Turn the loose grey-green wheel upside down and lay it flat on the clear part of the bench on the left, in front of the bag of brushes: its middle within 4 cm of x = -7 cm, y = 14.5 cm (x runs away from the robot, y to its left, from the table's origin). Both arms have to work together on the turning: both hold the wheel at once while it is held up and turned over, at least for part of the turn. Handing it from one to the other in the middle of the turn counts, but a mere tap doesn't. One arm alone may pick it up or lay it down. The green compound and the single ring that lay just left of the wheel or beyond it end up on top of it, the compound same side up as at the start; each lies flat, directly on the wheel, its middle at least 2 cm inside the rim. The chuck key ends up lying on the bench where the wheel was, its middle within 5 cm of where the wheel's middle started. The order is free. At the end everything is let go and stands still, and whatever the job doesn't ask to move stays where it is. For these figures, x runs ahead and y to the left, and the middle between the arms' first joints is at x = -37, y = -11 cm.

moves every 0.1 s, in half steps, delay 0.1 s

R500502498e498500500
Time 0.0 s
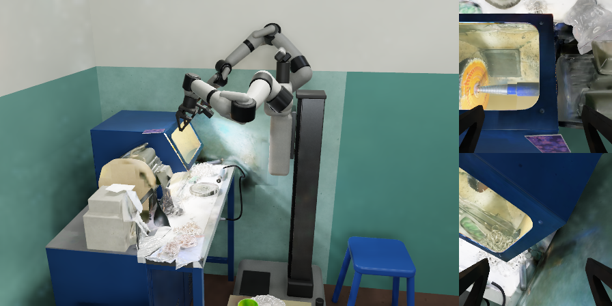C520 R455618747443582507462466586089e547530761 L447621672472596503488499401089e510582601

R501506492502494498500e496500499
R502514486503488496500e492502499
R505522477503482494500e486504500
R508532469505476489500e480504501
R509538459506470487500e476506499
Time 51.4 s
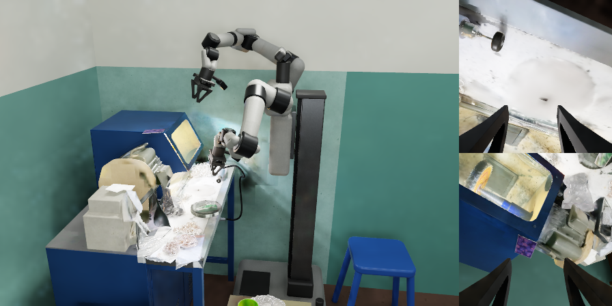C520 R461591679461592495544514411048e519537754 L479686707478597508522513403044e511621615

L504486645516500498500
L510492642514500496500
L512498642513500494500e470544611
L512502642513500494500e472532614
L502504641513500494500
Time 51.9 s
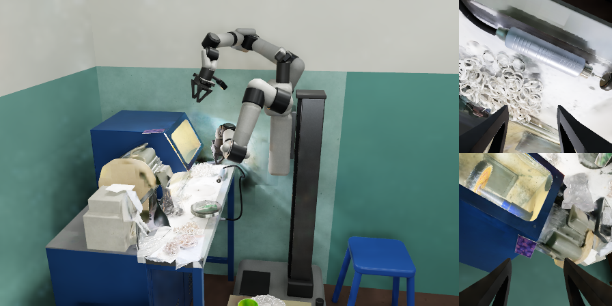C520 R461591679461592495544514411048e519537754 L480685737481597517522522405044e503634637

L494504644516500496500
L496508630515500494500
L496510613513500494500
L496506581510498497500
L499502557508500499500
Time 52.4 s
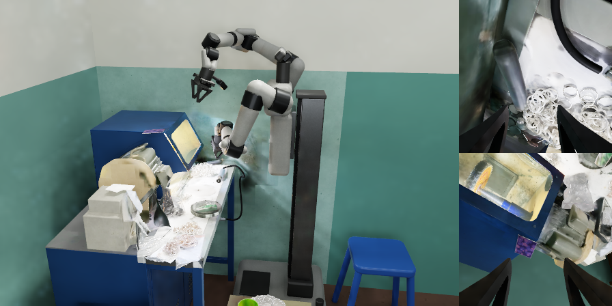C520 R461591679461592495544514411048e519537754 L478689766484595526523529407044e502638662

L499502526e496494519
L497500510e495492507
hold
hold
hold
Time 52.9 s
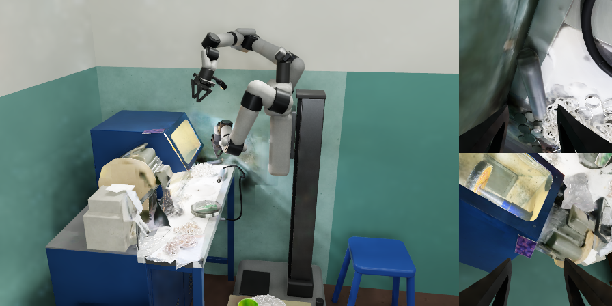C520 R461591679461592495544514411048e519537754 L478688772485595529523531408044e502638667

hold
hold
hold
L498512502504500499500
L497524504506500501500
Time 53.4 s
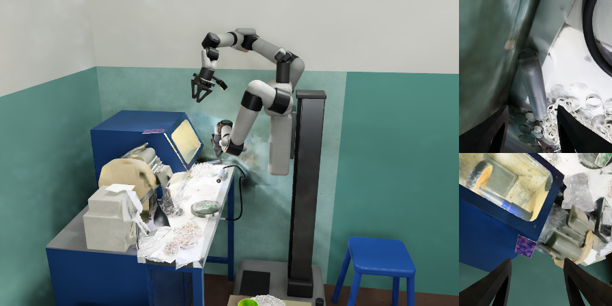C520 R461591679461592495544514411048e519537754 L478689772485594530523533408044e502638667

L497540506508500501500
L497550508508500501500
L499544510
L500532512
L498514518
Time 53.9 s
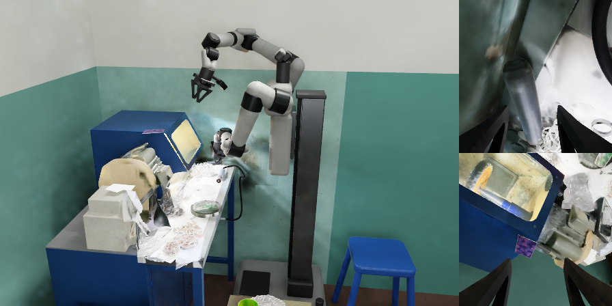C520 R461591679461592495544514411048e519537754 L477699773484593533523536410044e503640668

L498508514
L497510508
L499512508
L499508508
L499504508
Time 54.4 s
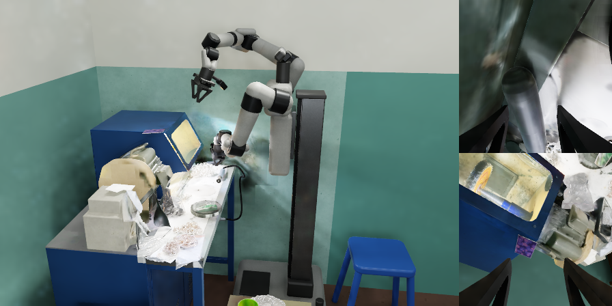C520 R461591679461592495544514411048e519537754 L476702775484593534523537410044e504640670

L501500506502500500460
L501500504502500500460
L502502500500500500469
L502504498500502498473
L502504498500502498474
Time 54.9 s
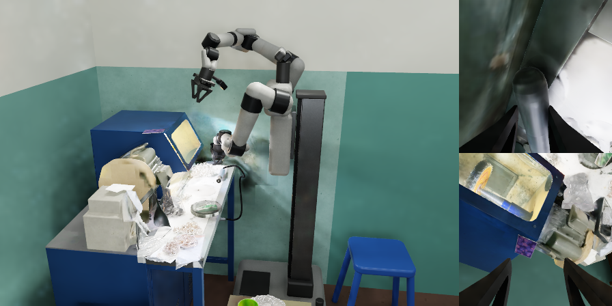C520 R461591679461592495544514411048e519537754 L476702777483592535523538411027e504640671

L502504498498500500474
L500504498
hold
hold
hold
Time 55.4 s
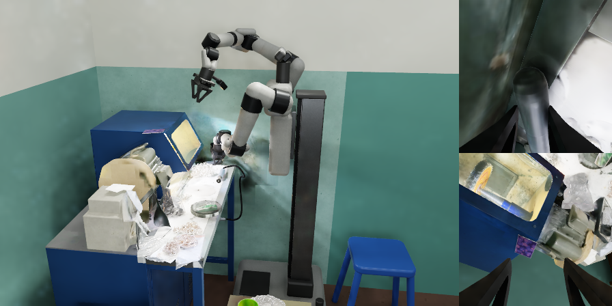C520 R461591679461592495544514411048e519537754 L476702777483592535522538410026e504640670

hold
L501494496
L503486494
L505470477
L506452467
L505436447500500500490
L499434426496500501490
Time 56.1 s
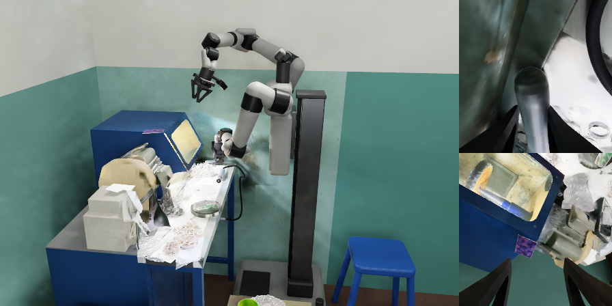C520 R461591679461592495544514411048e519537754 L478697771485593534523537410026e504640664

L495450400494500499490
L494464388492500499490
L488484376492500499490
L482494373492498501490
L480500372492498501490
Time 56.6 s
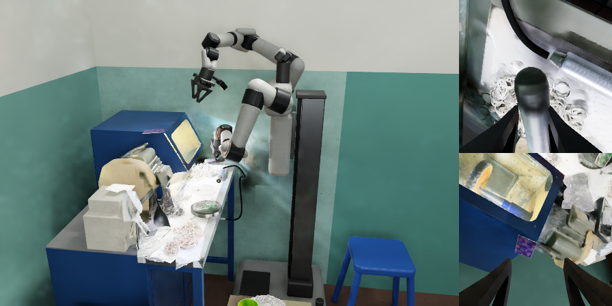C520 R461591679461592495544514411048e519537754 L478688743486595528525530408026e503634639

L486500377494502501490
L485498379496502501490
L482496377496500501490
L483508381494500501490
L483518385494500501490
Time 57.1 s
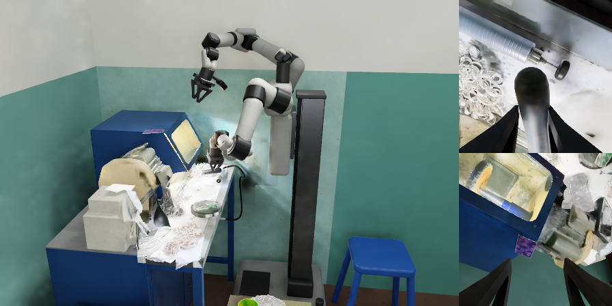C520 R461591679461592495544514411048e519537754 L476691715488597523525525406025e507623618

L487532399496500499490
L485538411496500501490
L489534445
L491528465
L497516490
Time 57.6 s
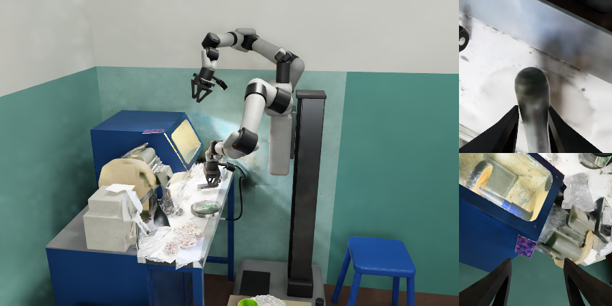C520 R461591679461592495544514411048e519537754 L473701693489598518525520405025e512614608

L496508502
L495502507
L497500508
L497500508502502500520
L497500508502502500520
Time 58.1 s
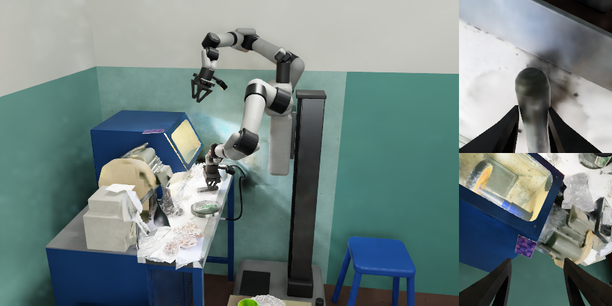C520 R461591679461592495544514411048e519537754 L473702692489598519525521405025e512615608

L499498506502500500518
L499492510
L497492508
L497496506
L497496506
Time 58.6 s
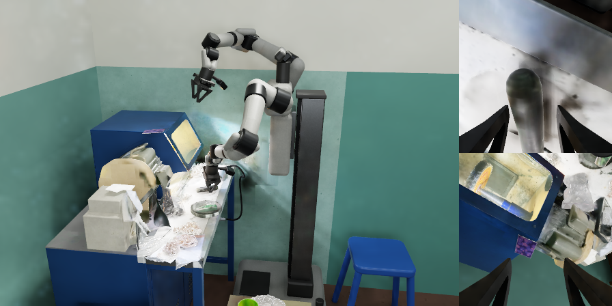C520 R461591679461592495544514411048e519537754 L473703692489598518525520405043e512615608

L499496504
hold
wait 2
L502492498
L502484498
L507462493
